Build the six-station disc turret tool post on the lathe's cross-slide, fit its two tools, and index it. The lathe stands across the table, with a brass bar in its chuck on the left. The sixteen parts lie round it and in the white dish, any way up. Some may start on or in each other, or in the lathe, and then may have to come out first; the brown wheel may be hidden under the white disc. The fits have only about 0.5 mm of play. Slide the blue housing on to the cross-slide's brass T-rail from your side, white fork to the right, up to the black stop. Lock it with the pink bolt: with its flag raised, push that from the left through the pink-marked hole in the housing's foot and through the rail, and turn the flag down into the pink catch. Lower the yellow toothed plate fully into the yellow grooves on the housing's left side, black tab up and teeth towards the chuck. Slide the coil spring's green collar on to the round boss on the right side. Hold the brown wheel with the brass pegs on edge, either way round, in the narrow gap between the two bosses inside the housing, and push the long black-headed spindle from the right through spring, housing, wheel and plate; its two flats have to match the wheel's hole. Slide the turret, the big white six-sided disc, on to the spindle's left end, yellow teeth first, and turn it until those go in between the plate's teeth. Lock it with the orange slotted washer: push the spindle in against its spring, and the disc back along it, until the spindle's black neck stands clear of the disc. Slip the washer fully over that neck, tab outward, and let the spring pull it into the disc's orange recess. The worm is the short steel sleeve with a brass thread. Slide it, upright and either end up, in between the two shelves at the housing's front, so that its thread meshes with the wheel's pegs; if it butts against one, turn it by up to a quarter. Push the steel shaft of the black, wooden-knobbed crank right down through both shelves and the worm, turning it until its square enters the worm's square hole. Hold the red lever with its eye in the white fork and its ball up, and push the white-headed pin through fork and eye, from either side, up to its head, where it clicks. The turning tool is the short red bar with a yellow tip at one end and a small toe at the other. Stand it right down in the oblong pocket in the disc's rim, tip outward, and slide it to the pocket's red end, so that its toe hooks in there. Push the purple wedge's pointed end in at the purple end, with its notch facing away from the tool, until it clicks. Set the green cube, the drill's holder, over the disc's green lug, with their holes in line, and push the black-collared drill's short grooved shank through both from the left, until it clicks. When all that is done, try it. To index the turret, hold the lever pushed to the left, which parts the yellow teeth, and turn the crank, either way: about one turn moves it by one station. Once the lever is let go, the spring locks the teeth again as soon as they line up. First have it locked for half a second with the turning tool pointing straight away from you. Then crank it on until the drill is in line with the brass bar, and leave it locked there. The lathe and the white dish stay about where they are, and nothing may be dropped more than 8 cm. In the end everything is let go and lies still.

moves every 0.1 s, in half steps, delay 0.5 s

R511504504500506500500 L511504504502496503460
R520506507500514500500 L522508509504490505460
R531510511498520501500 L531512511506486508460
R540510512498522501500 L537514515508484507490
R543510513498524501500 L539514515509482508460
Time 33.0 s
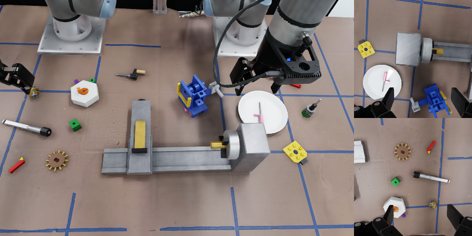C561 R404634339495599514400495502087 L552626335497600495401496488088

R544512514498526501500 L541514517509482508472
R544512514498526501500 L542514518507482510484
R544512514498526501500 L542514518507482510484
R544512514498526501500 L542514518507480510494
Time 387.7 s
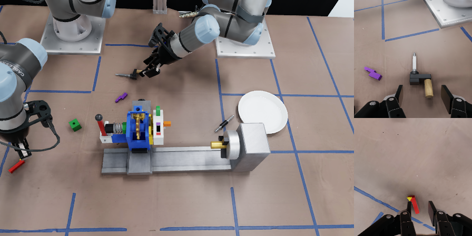C561 R393684318479597486560502420031 L476689407431572508520508598062

R488506501500488497500
R488506501500488497500
R488506501499490498500
R490506500499490498500
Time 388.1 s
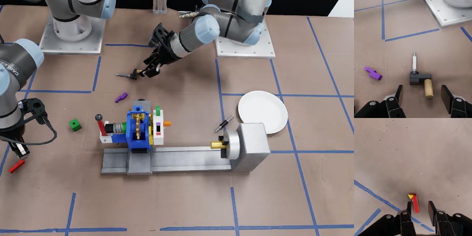C561 R391685318481597483567500426031 L476689407431572508520508598062

R491506502499490498500
R491506502499492498500
R491506502500492497500
R491506502500492497500
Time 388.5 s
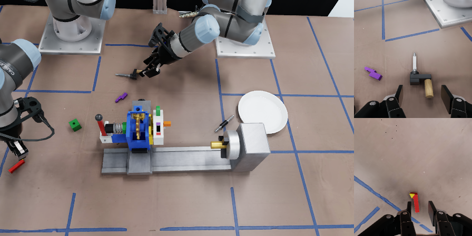C561 R389686318483597482571499430031 L476689407431572508520508598062

R491506502500492497500
R492506503500492497500
R494506502499492498500
R494506502499492498500
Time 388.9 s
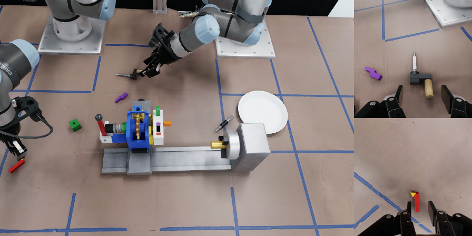C561 R388686318485597481574499432031 L476689407431572508520508598062

R493506500499492498500
R493506500499492498500
R494504502
R497504502
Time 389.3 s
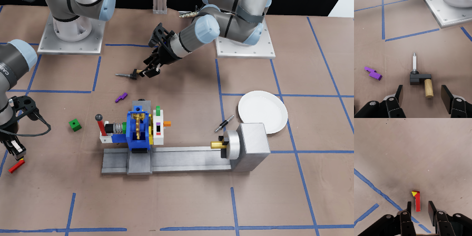C561 R387687318486597481576498435031 L476689407431572508520508598062

R497504502
R500502503
R500502503
hold
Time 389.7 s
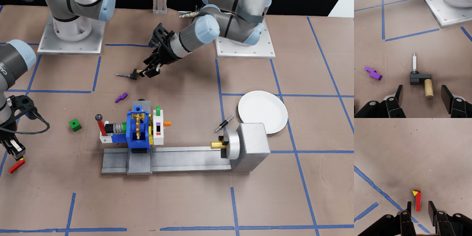C561 R386687318487597479578497438031 L476689407431572508520508598062

hold
hold
hold
hold
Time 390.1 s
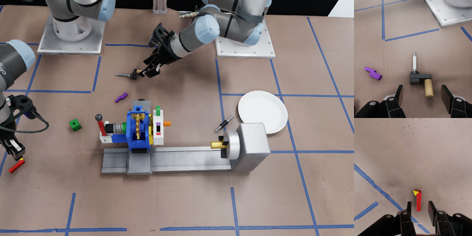C561 R386687318488597479579497439031 L476689407431572508520508598062

R498508497 L494506499
R496516495 L488512501
R496524495 L484518502
R496530495 L481520502
R496530495 L481520502
R498528497 L483516501
R498526497 L484516499
R498524497 L484514499
R498522497 L487514500
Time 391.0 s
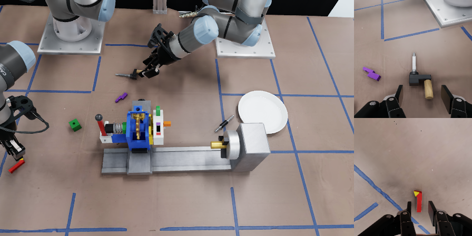C561 R386689318488597479579497438031 L475690407431572509520508598062

R498520497 L487512500
R498520497 L487510500
R498518497 L489510499
R499516498 L490508500
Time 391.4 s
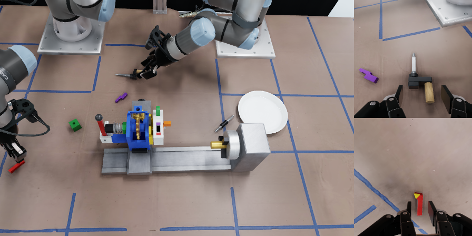C561 R386692317488597479579497438031 L473692407431572509520508598062

R499516498 L492508499
R499514498 L492508499
R499514498 L492508499
R499514498 L492506499
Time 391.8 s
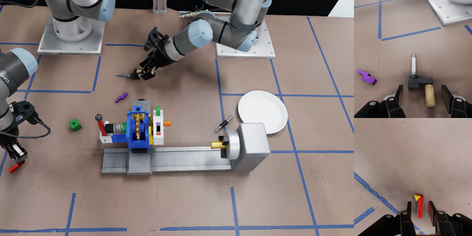C561 R385694317488597479579497438031 L471694407431572509520508598062

R499512498 L493506498
R499512498 L494506499
R499510498 L494504499
R499510498 L494504499
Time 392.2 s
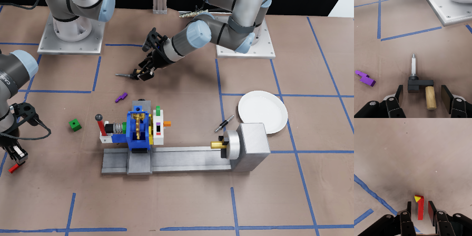C561 R385695316488597479579497438031 L470695408431572509520508598062

R499510498 L494504499
R500512497 L494506499
R500512497 L493506498
R500512497 L493506498
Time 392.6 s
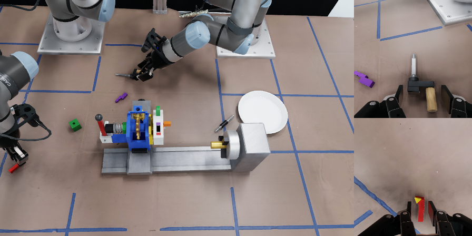C561 R385696316488597479579497438031 L470696408431572509520508598062

R500510497 L494504499
R499506498502500499468 L496502498500500500460
R499504498502500499468 L497502500500500500460
R500504500502500499468 L499500498500500500460
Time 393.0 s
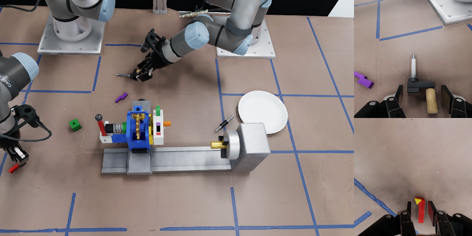C561 R385697316488597479579497438031 L469696408431572509520508598062

hold
R500502500500500500475 L499500498500500500460
R500502500500500500484 L499500498500500500460
R500502500500500500484 L500500500500500500460
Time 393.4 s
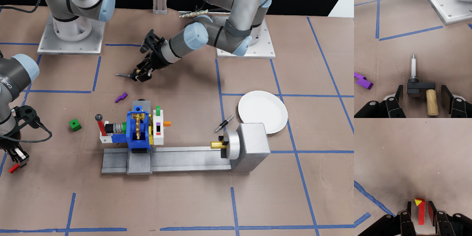C561 R385698316488597479579497438031 L468697408431572509520508598062

R500502500500500500484 L500500500500500500460
hold
hold
hold
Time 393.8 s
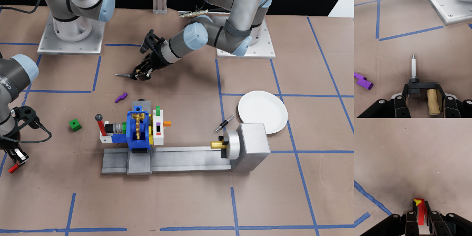C561 R385698316488597480579497438016 L468697408431572509520508598045

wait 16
R501490502 L500488500
R502478503 L500476500
R502466503 L499464498
R501456502 L500458497500498500490
R503450500498506497490 L500454493503494498490
R506450501498512494490 L500454487506492495490
R510450503495516491490 L501452484508488494490
R510452503495518491490 L499454483510488493490
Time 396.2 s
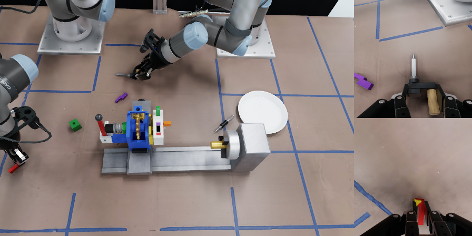C561 R385697316489597480579497438016 L468695408431572509520508598045

R512456503495522486490 L501456479511484491490
R515460503493524485490 L500458474514482489490
R516464505495528484490 L502460470517478489490
R516468505495528484490 L502462470517478489490
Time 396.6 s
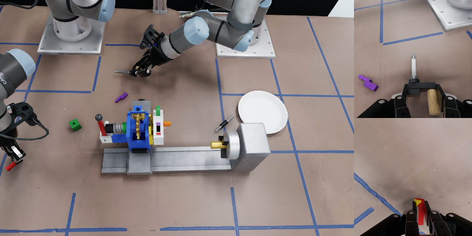C561 R385692316490597480577495436016 L468690407432573508518506598045

R518470507495528484490 L504462469519476488490
R518472507494528482490 L503462468519476488490
R518472507494528482490 L503462468520474487490
R516474505494528482490 L503462468519476488490
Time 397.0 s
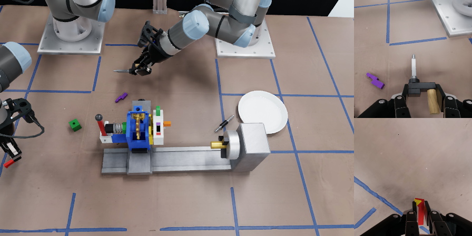C561 R387687317493598479570490430016 L469685405434575508512500599045

R518472507494528482490 L503462468520476487490
R518472507494528482490 L503462468520476487490
R518472507494530482490 L502462466520476487490
R518474507495528484490 L503462468517476487490
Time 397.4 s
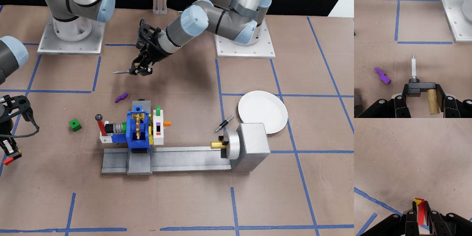C561 R389684317498597478560483422016 L469681401437578508501491600045

R518474507494528482490 L503462468517476487490
R518472507494528482490 L503462468517474487490
R518472507494530482490 L503462468520474487490
R516472505495528484490 L503462468519476488490
